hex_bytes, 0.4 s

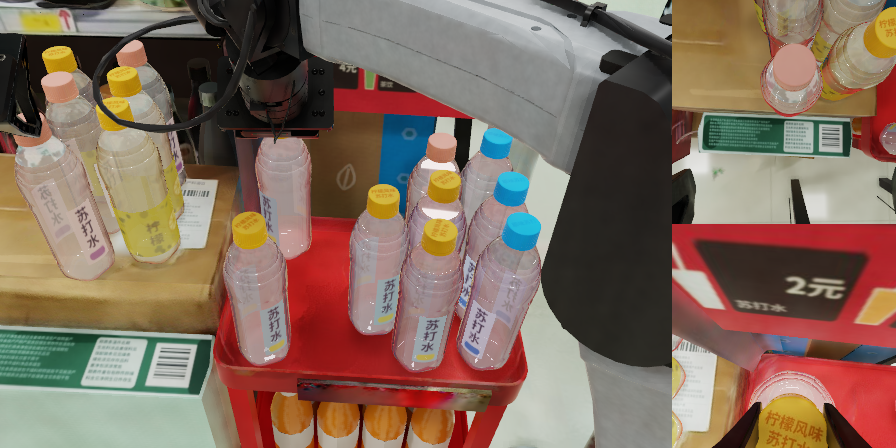R -54 331 493, -4 77 64, 100 2 4, 30. L -281 245 362, 0 88 47, 100 -1 2, 98. Camera 551, 1 70 72, 100 -1 0

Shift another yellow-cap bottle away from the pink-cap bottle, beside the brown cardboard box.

7447FB8BA7EE7BD7EDD10800800800800800800000
